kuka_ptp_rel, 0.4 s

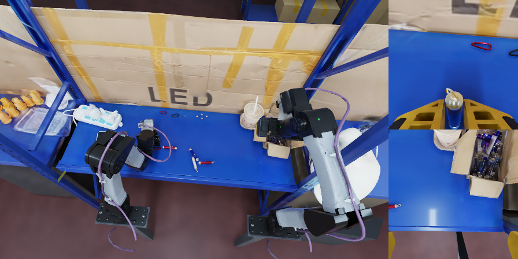R joints 16 78 98 -84 6 14, 273 -253 313, 44 1 -90, 0 -100 -1, 93. L joints -15 105 24 56 -21 -9, 396 263 55, 91 12 -39, 13 -99 0, 12. Camera -158 23 967, 53 2 -85, 7 -100 2

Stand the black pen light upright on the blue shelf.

L: PTP_REL {A1 0.05, A2 -0.78, A3 0.24, A4 1.38, A5 -0.05, A6 -0.03}
L: GRIP(0.0)
